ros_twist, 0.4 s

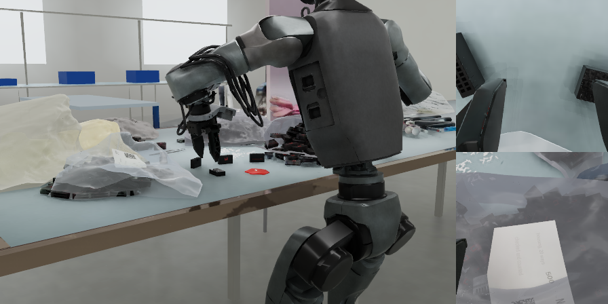R 243 -272 184, 73 33 -60, 40 -92 -2, 82. L 255 126 38, 4 -24 -97, -100 -9 -2, 47. Camera -640 752 242, 78 -60 -18, -61 -79 0

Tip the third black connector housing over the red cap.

right_twist: {linear: {x: 0.000, y: 0.000, z: 0.000}, angular: {x: 0.00, y: 0.00, z: 0.00}}
right_gripper: {position: 0.082}
left_twist: {linear: {x: 0.037, y: -0.003, z: 0.003}, angular: {x: -0.20, y: -0.03, z: 0.21}}
left_gripper: {position: 0.048}
